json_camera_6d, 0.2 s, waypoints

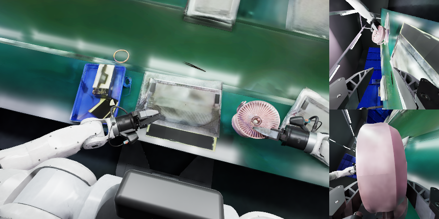R 370 79 696, -83 -25 49, 51 -2 86, 65. L -33 21 702, 94 -24 26, -13 44 89, 48. Camera 808, 0 -34 -94
{"right": {"position": [0.370, 0.079, 0.696], "rotation": [0.210, -0.967, -0.142, 0.510, -0.016, 0.860], "gripper": 0.065}, "left": {"position": [-0.033, 0.021, 0.702], "rotation": [0.327, 0.866, -0.378, -0.130, 0.437, 0.890], "gripper": 0.048}}

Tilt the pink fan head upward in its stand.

{"right": {"position": [0.396, 0.100, 0.713], "rotation": [0.229, -0.971, -0.063, 0.476, 0.056, 0.877], "gripper": 0.024}, "left": {"position": [-0.033, 0.021, 0.702], "rotation": [0.327, 0.866, -0.378, -0.130, 0.437, 0.890], "gripper": 0.048}}
